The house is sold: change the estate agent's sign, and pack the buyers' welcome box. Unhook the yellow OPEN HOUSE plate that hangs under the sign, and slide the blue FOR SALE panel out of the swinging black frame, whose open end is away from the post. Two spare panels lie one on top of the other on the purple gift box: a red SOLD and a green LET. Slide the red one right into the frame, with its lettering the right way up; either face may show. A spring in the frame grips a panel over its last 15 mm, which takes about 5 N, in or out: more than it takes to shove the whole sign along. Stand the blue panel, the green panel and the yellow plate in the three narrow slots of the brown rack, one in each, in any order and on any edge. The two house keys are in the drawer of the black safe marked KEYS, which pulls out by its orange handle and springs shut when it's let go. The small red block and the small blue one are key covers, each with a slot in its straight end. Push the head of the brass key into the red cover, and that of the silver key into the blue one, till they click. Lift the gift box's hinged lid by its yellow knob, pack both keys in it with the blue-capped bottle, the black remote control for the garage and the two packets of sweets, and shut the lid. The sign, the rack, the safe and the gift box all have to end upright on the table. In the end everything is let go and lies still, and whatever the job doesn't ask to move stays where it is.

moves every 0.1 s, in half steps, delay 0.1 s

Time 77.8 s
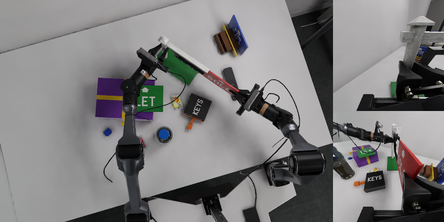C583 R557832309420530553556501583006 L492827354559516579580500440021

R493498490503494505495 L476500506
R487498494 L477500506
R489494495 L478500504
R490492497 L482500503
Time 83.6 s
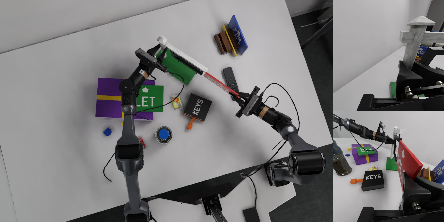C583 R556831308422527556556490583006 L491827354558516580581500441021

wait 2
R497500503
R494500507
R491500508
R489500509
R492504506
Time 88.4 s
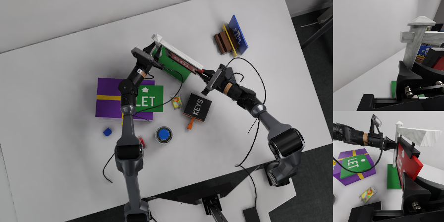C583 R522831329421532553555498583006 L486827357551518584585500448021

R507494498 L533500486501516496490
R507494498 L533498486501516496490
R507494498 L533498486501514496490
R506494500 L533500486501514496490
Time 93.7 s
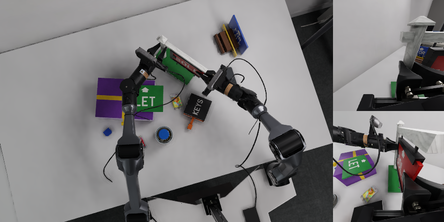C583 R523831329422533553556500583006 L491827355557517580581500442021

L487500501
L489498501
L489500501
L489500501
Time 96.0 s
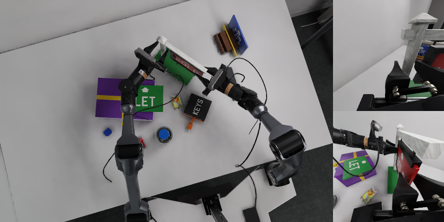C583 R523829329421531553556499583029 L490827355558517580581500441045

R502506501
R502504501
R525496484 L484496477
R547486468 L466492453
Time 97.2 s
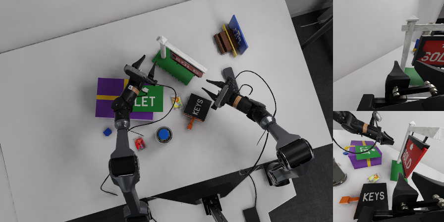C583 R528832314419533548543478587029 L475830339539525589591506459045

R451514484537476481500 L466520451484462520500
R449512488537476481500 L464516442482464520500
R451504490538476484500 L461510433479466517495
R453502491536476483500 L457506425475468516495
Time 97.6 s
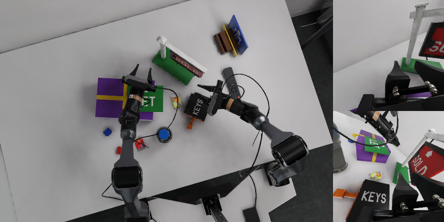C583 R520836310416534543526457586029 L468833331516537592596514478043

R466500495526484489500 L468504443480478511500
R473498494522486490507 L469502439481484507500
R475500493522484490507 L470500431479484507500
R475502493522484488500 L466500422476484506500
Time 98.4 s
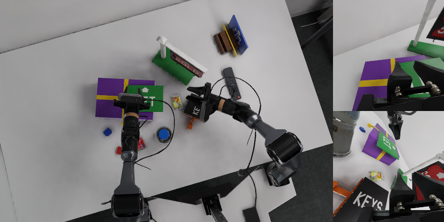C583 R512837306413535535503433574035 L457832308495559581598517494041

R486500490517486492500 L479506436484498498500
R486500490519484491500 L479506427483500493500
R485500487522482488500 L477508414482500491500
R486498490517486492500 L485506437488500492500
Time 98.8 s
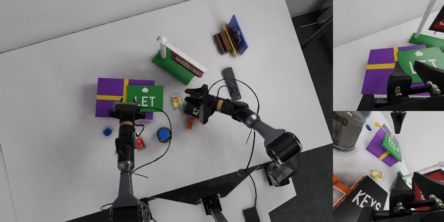C583 R511837305412536531494426567035 L453832297495566575599513495041

R486500490517486492500 L486512438490500493500
R488498490519484491500 L485520427487500494500
R487500488522482490500 L483526414484500491500
R488500490517486492500 L489520437488500492500
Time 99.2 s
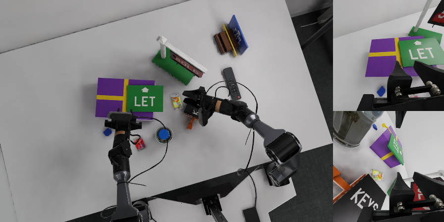C583 R509837303411537527485421559035 L450833286498571570600508495041

R488500492517488492500 L490528439490500491500
R485500494519486491500 L489536435488500490500
R483502493524484490500 L489546422487498488500
R487502494517486492500 L494536442490500491500
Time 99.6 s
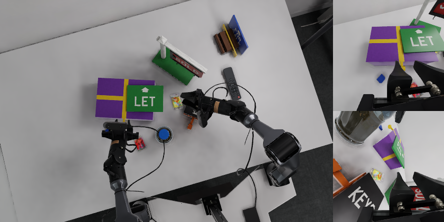C583 R507837301411538524477416549035 L448838276502575566600502495041

R479502494522484490500 L499520466493500496500
R470502496529480487500 L500508485
R456504500537478488500 L501506490
R451506505537478488500 L500506492
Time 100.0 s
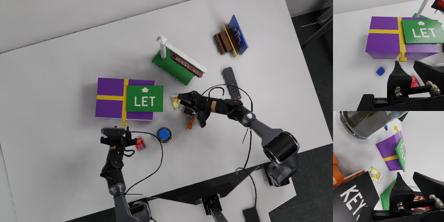C583 R503838300411540521468412534035 L448840272503576565600499496041

R459506505527484491500 L500506492
R465504505521488493500 L500506492
R469502506516490496500 L502504494
R471502506514492496500 L501502496
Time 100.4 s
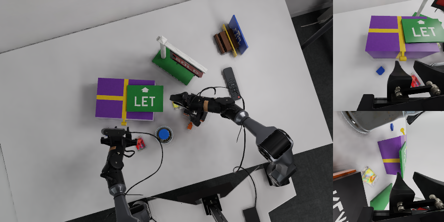C583 R497839301411541518463409519035 L448840271503577564600500496041

R475502507511494497500
R479502507511494497500
R479500507511494497500
R480500505511496497500
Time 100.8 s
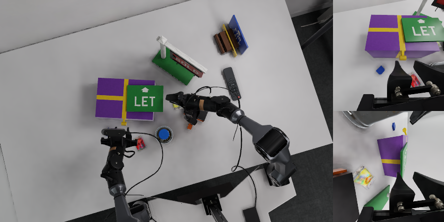C583 R493840301410541518461409512035 L448840271503577564600500496041

R480500505509496498500
R486500504507496498500
R492498506
R496498505
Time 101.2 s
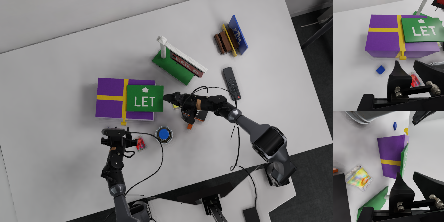C583 R491840301410541517460409508035 L448840271503577564600500496041

R497498503
R497498503
R497498503
hold
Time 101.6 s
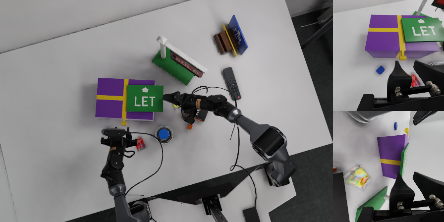C583 R491840302411541517459409507035 L448840271503577564600500496041

hold
hold
hold
R483512501499504502500
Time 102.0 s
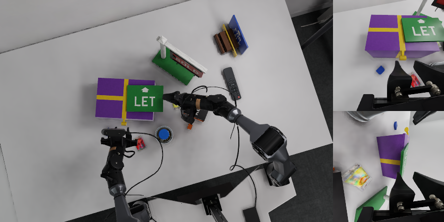C583 R491840302411541517459409507035 L448840271503577564600500496041

R466522503499506502500
R458526509499506502500
R454522510
R471510508499504502492
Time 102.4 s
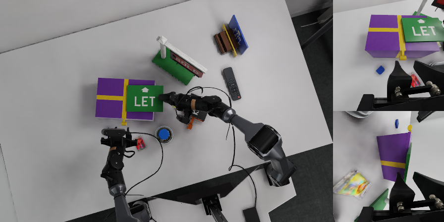C583 R484844302411541518460409508035 L448840271503577564600500496041

R488502507499504502492
R498498506
R499496504
R499496502
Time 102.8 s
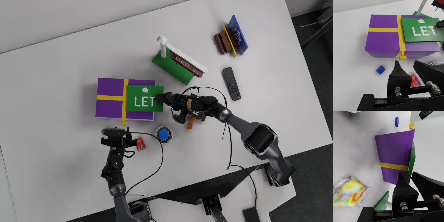C583 R483845302411541519460409509028 L448840271503577564600500496041

R499496502
R499498502502500501471
R499498502502500501471
R500500500500500500485
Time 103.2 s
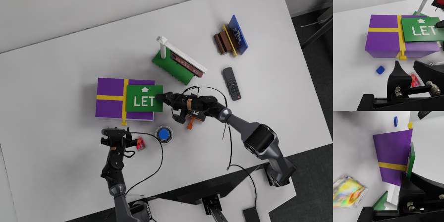C583 R481840303409537519464407507012 L448840271503577564600500496041

R508524500496502493489
R511532499496502491490
R510532501496502491490
R510530501496502491490
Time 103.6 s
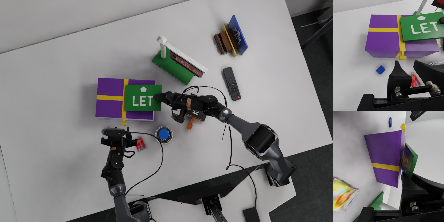C583 R481839303408535519465406507010 L448840271503577564600500496041

R510502501496502493490
R510474501496502493490
R510454501498502493491
R508436500
R504422501
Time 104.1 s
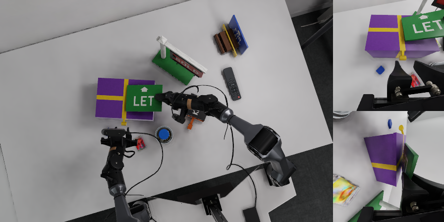C583 R482836302410540519461408510009 L448840271503577564600500496041

R501408502
R499428502503500503493
R496440501504498507494
R494448498506496510494
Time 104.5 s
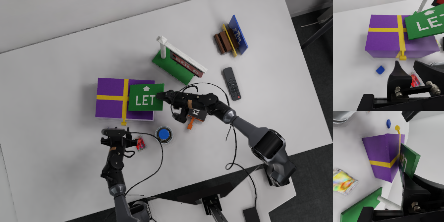C583 R483831303413545520457411511007 L448840271503577564600500496041

R492450498506496510494
R492450498506496510494
R492450498505496512494
R492454498506496510494
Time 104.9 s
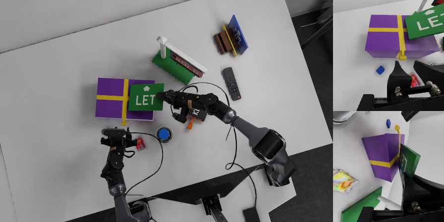C583 R483831303413545520457411511006 L448840271503577564600500496041

R494460500504496509494
R494470498502496507495
R495478496500496506495
R496482493501496504495
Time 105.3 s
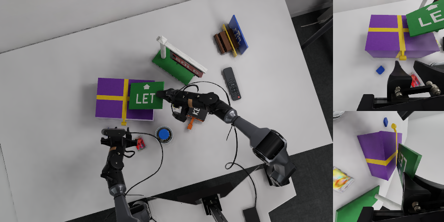C583 R483827304412542521459409510006 L448840271503577564600500496041

R496488493
R497494495
hold
hold
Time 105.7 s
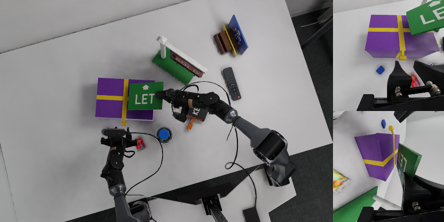C583 R483826303411541520460409509006 L448840271503577564600500496041

hold
R505484505489508509495 L501516517
R511466513481516517495 L503532532
R519452522472522525495 L503542542
R526446526469526529495 L500542546
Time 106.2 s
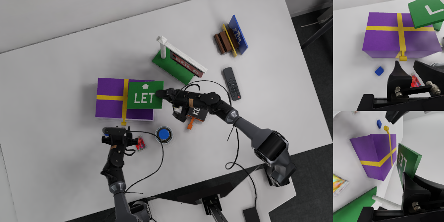C583 R483820304409536523468407517006 L449845274504578563600499495041

R533444530467526528495 L496524534504498501495
R537442531468526531495 L495510524506498502495
R543440531468524531495 L496500515503500503491
R547440532470524533495 L495500511501500502491
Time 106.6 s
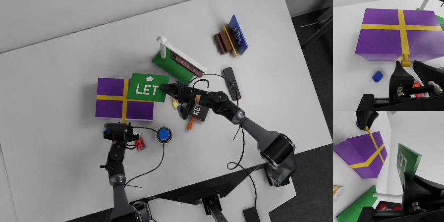C583 R488810309408525531487407535006 L449847277504577564600499495033

R553440534470524533495 L495502509501498502491
R554442536472522534495 L496502507501498502491
R560446538471522535495 L496500507501498502491
R562450538471522535495 L497500503500500500491
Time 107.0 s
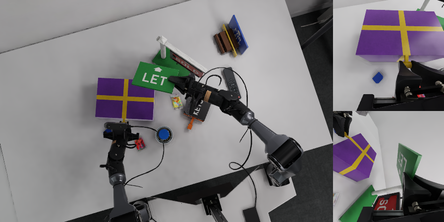C583 R497798315410513541509413549006 L449848278503577564600500496020

R568458540471524535495 L499500502500500500491
R569464542472524534495 L499500502500500500495
R572474546472524534495 L499498502500500500495
R572480547472524534495 L499498502500500500495
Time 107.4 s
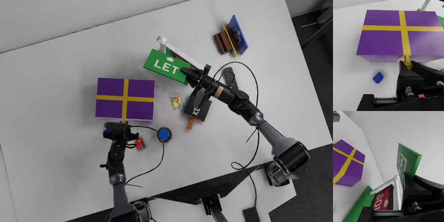C583 R508791322415503552532425558006 L449848278503577564600500496020

R574494548472524534495 L499500502500500500505
R575502550472524532495
R577516551470526531495
R576524553471526529495
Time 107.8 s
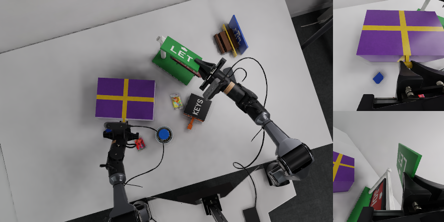C583 R519790331423498564553442562006 L449848278503577564600500496020

R554522536479518521495
R550530535480518519495
R551542539478518519495
R546544536479516515495
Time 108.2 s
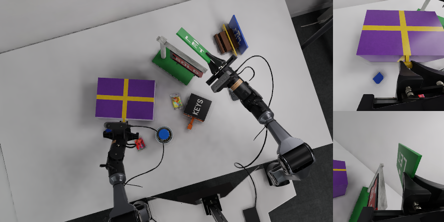C583 R528792336431496572566456561006 L449848278503577564600500496020

R549558539477518514495
R551570539475520514495
R547568538475518514495
R548576536475518514495
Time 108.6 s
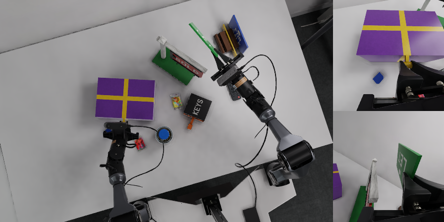C583 R536799342439500579575468558006 L449848278503577564600500496020

R548580536475520514495
R548582535476520512495
R551586533476520510495
R552588529476520510495
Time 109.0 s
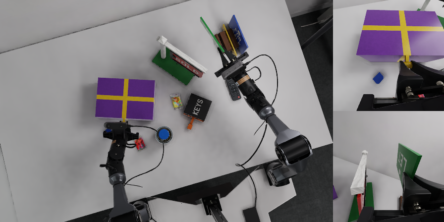C583 R543809348447506585583481553006 L449848278503577564600500496020

R550590529476520512495
R536570519483514508495
R535570516483514508495
R537574515484514506495
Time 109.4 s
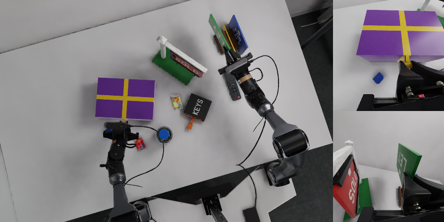C583 R550820351455512588588490546006 L449848278503577564600500496020

R539580515483516508495
R538574513484514506495
R529566508489510503495
R519558505491508502495
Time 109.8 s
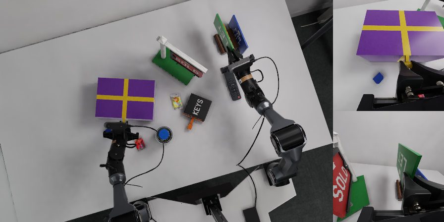C583 R554828353460517590591497541006 L449848278503577564600500496020

R513550504494506500495
R512546501494504500495
R509542498
R509538498
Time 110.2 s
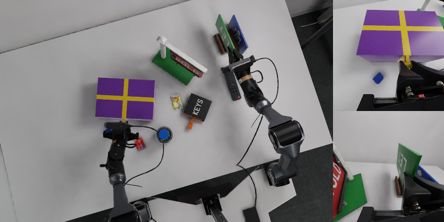C583 R556834354462519591592499538006 L449848278503577564600500496020

R511538499496502499495
R511536499
R511536499496504499495
R509532498
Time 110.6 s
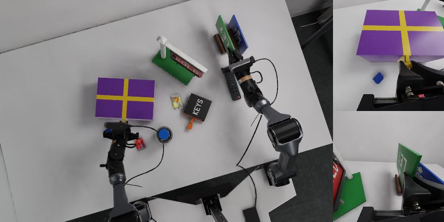C583 R556837354463519591593500538006 L449848278503577564600500496020

R507526498
R505522497
R503520497
R503520497
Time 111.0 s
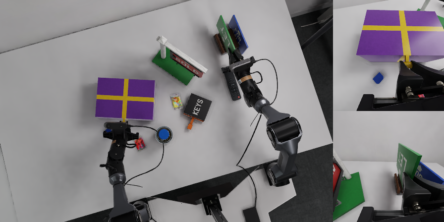C583 R557838355464519591593501537006 L449848278503577564600500496020

R504520495
R503516497
R501510496
R501504498
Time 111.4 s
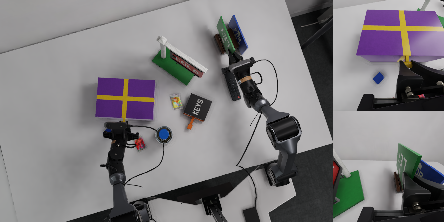C583 R557840354464521591593501536006 L449848278503577564600500496020

hold
hold
hold
R498506499500498500495 L501470504504500499500
R498514499501496498495 L500438506510500501500
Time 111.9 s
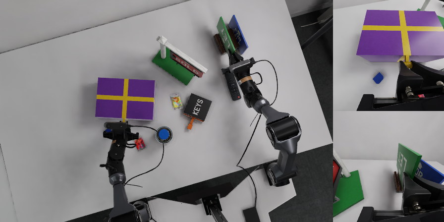C583 R558840354464520591593500536006 L449848278503577564600500496020

R498518499 L502422509513500499500
R500512500 L501404517516500501500
R502504501 L502398523519500499500
L502406521517500499500
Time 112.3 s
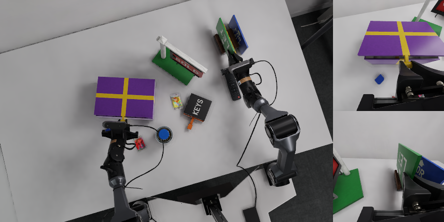C583 R557842354464521591593500537006 L449837280503573568600500495020

R502504501 L503408528516500501500
R502512501 L503410532516500501500
R502514501 L503418532515500500500
R500518500 L503420540516500501500
